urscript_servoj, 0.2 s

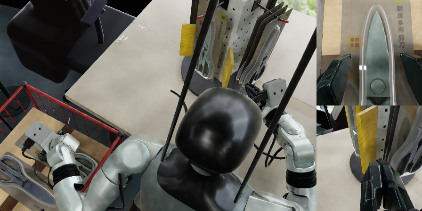R joints -39 -28 10 -30 44 54 13, 319 10 170, 55 82 -18, 83 -56 -2, 0. L joints 44 19 59 -15 -91 38 50, -47 450 -17, 0 64 -77, 100 0 1, 58. Camera -213 -34 870, 44 27 -86, 52 -86 0
servoj([-0.6842, -0.4946, 0.1744, -0.5221, 0.7694, 0.9488, 0.2295]) # right
rq_move(255) # right
servoj([0.7674, 0.3291, 1.0307, -0.2563, -1.5897, 0.6697, 0.8722]) # left
rq_move(73) # left

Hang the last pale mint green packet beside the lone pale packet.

servoj([0.7484, 0.3206, 1.0050, -0.2435, -1.5477, 0.6559, 0.8539]) # left
rq_move(70) # left
